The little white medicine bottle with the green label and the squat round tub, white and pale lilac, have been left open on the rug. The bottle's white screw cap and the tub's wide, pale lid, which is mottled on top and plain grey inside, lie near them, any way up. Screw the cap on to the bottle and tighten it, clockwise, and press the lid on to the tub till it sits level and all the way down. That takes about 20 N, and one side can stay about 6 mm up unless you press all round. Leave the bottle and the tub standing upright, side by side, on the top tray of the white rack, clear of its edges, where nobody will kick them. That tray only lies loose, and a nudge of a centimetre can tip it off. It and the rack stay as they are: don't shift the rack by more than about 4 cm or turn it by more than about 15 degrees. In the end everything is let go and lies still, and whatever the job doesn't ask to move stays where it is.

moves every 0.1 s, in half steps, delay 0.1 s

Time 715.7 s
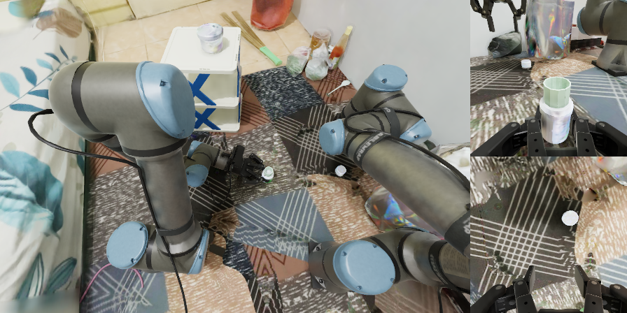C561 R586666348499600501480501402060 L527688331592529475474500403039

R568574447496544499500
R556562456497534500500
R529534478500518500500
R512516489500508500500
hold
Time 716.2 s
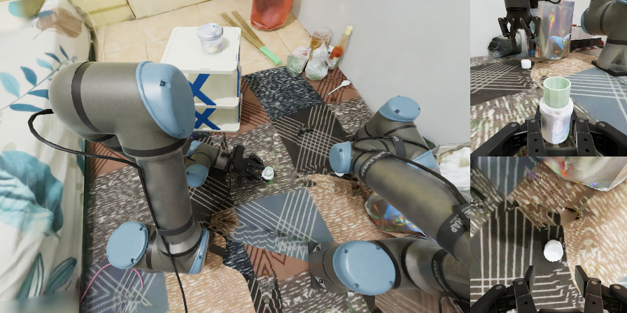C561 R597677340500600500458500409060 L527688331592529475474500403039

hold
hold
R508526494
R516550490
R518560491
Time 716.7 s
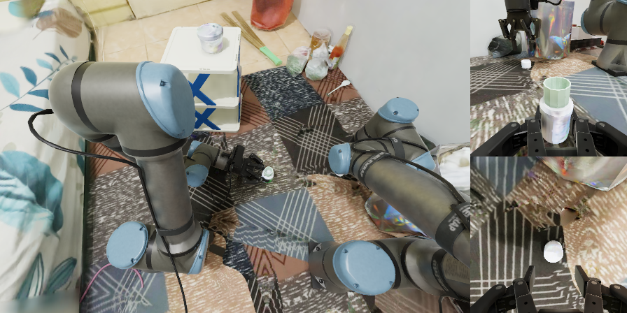C561 R598681339500600500457500410060 L527688331592529475474500403039

R512552495
R505548497
R503548497
R501530498500500500460
R501512498500500500460
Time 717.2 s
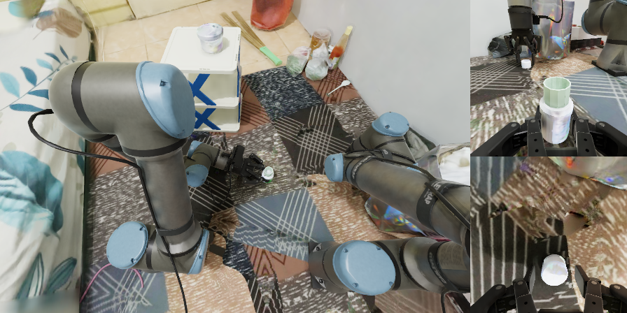C561 R599692338500600500457500410060 L527688331592529475474500403039

R500500500500500500460
R501500498500500500460
R500500500500500500462
R500500500500500500462
R496474502498498499462 L505476504490498502490
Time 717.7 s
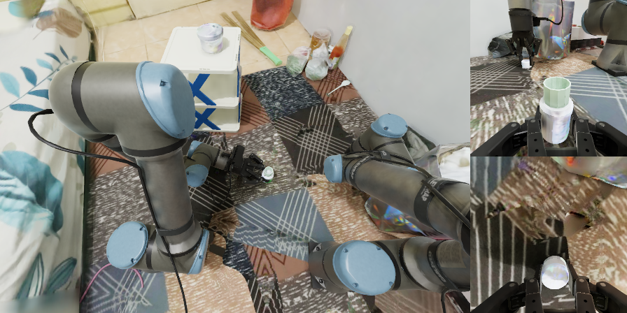C561 R600692338500600500457500410038 L527688331592529475474500403039

R492446504497496497490 L508452509481494504490
R470422511493486489490 L523454522451484511490
R452422514491476482490 L532474530428476518490
R414434524484460473490 L547498537415474520490
R395448529476450469490 L550506540419476518490
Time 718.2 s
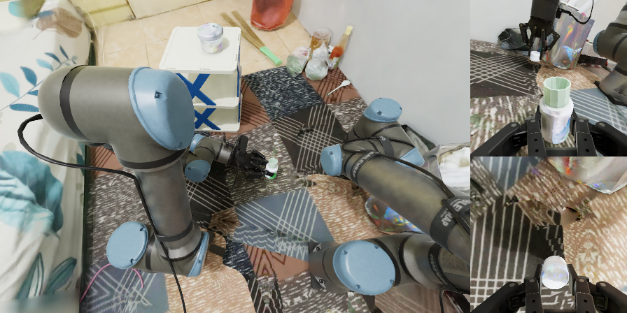C561 R591678340511599494471497404038 L532681336593528476489459410039

R378452533474442475490 L575502550472490505490
R383448530478442486490 L594488556519502496490
R387432525489442507490 L597476550567518486490
R394420520496442520490 L581474540579522483490
R403412515504446535490 L558480528577522484490
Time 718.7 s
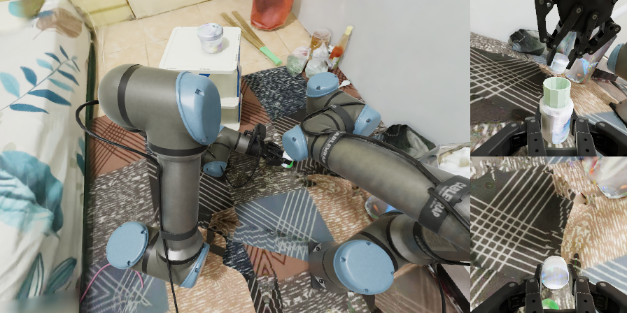C561 R565664346521597489516486402038 L551678348593528477485473405039

R411414516511448540490 L544486519560518488490
R430452512513460534490 L522492508531510495490
R447486510511470525490 L510496503514504499490
R473508504505486510490
R489502501502494504490
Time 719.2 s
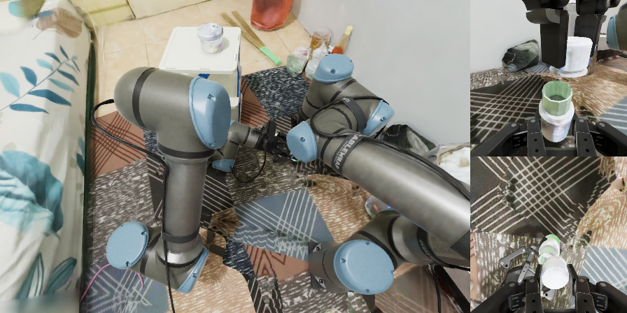C561 R550655349500600499546499411038 L556676350593529478477500403039

hold
hold
hold
R509510508502494501490
R518522515502486501490
R518528515500488500490
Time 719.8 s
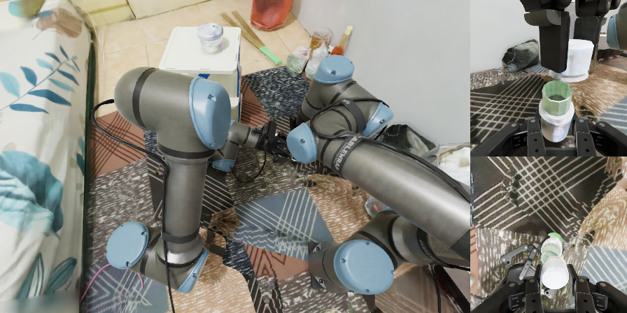C561 R551656350500600500550500413038 L556676350593529478477500403039

R509526508500494500490
R502524504
R500526503
R502528501
R503530497
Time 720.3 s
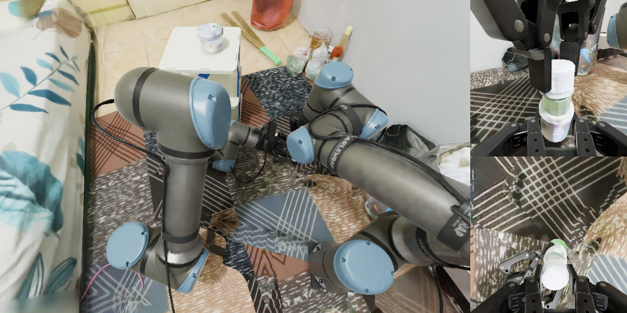C561 R552662351500600501552501415038 L556677350593530478477500403039

R503518497
R500508500
hold
hold
hold
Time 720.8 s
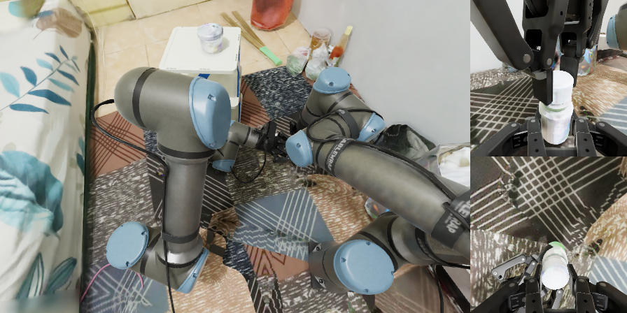C561 R552664351500600500552500415038 L556676350593529477476500403038

hold
R499500502500500500514
R499498502500500500510
R499498502500500500510
R500498500500500500507
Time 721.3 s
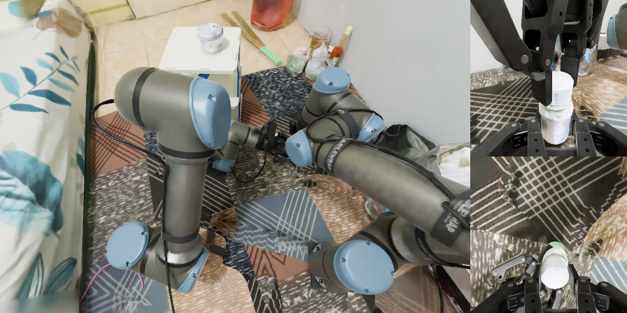C561 R552664351500600500552500415049 L556676350593529478476500403038

R500504500500488500500
R501508498498478499500
R501512498498472499500
R501512498497474500500
R501508498500484500500
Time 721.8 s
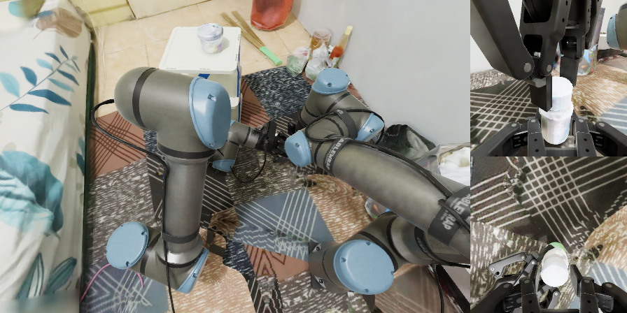C561 R552666351500600500564500423048 L556676350593529478477500403038

R501504498500494500500
hold
hold
hold
R500498500500500500460
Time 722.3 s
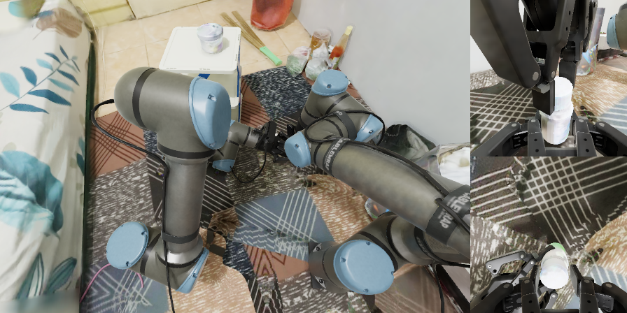C561 R553666351500600500566499425048 L556676350593529478477500403038

R500498500500500500460
R500498500500500500460
R500498500500500500462
R500498500500520500462
R500500500500540500462
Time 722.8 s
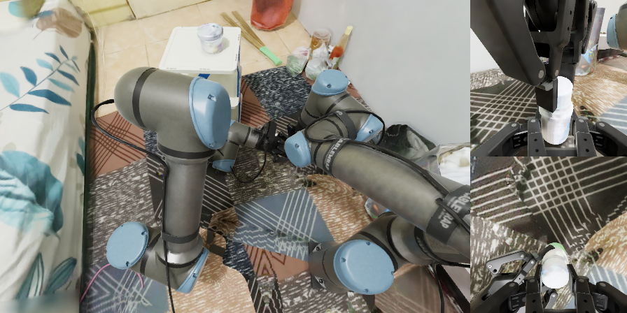C561 R553666351500600500564499423038 L556676350593529478477500403038

R500500500500566500490
R500502500500578500490
R500500500500586500490
R500500500500588500490
R498500499500588500490
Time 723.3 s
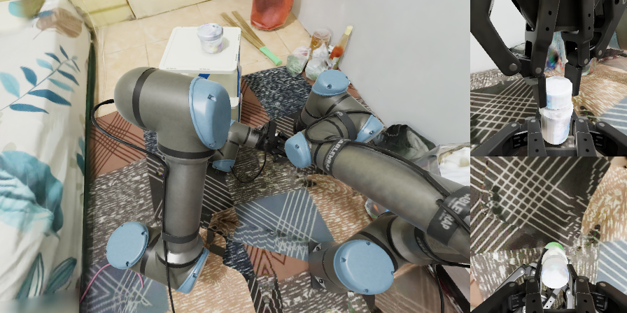C561 R553666351500600499508499400038 L556676350593529478476500403038

R498502499500588500490
R498502499500586500490
R500500497500584500490
R501500498500570500490
R501500498500556500490
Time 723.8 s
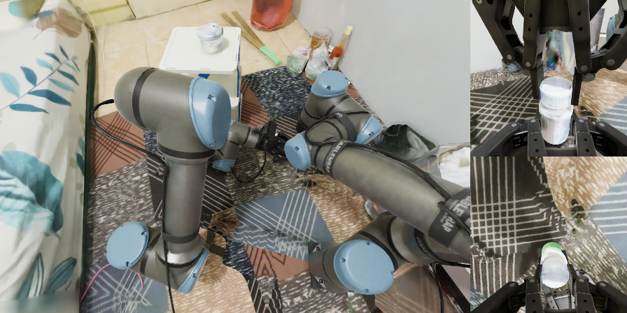C561 R553666351500600500444500417038 L556676350593529477476500403038

R501502498500530500490
R500502497500512500490
hold
hold
hold
R500502497500500500523
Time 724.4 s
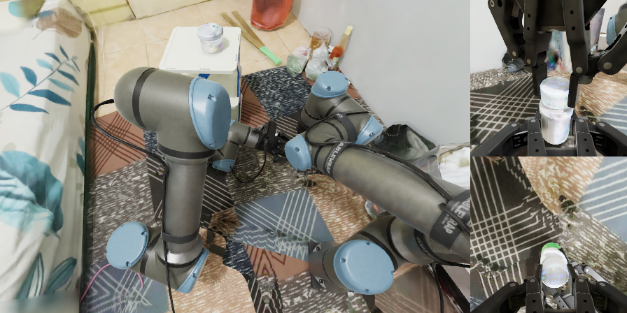C561 R553666351500600500433500425037 L556676350593529478476500403038

R500500497500500500523
R500502497500500500523
R500502500500500500519
R500484500500500500506
R500466500
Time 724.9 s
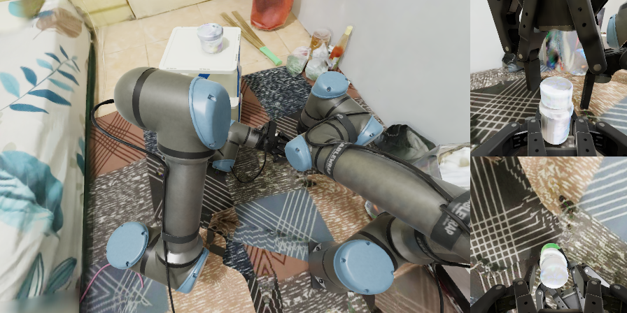C561 R553666350500600500433500425060 L556676350593529478476500403038

R500456500
R499458502
R500454500 L477478502
R503446497500502503500 L456456502
R511464491497512510500 L426420503
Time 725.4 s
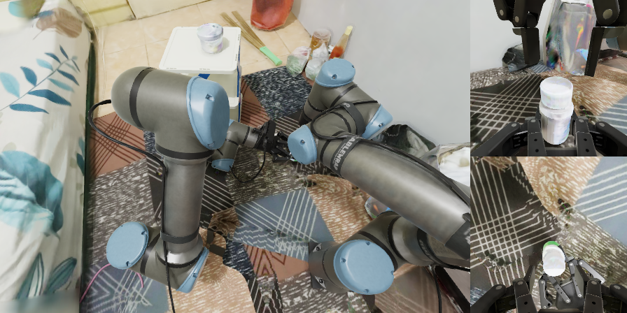C561 R553655350500600500433500425060 L553673350593530478477500403038

R517482486494518516500 L412406502
R504486498497504503500 L400394504
R487474512505486488500 L400394507
R483478514504484485500 L399394509
R492492506502494494500 L399392511
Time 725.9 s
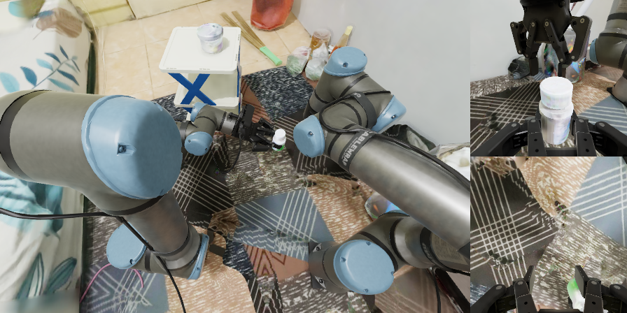C561 R553649350500600500433500425060 L531650352593529477477499403038

L396394515
L396394517
L395396522
L396396524
L396398530
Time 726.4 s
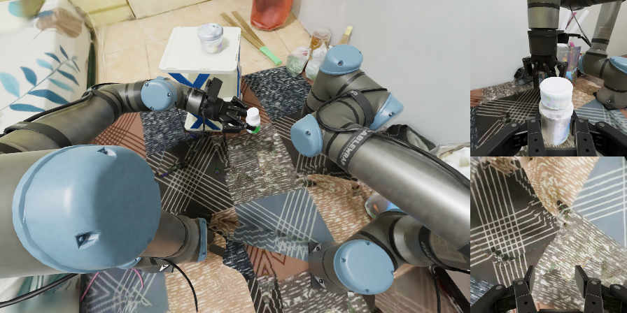C561 R552649351500600500433500425060 L507626356593529477477500403038

L395400534
L397404541
L396406549
L399412561
L399416570
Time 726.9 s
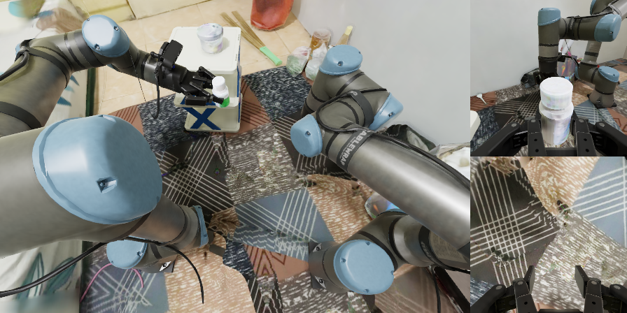C561 R552649351500600500433500425060 L483604366593529478477500403038

L408428587
L413438600
L429460618
L441476628
L452488637
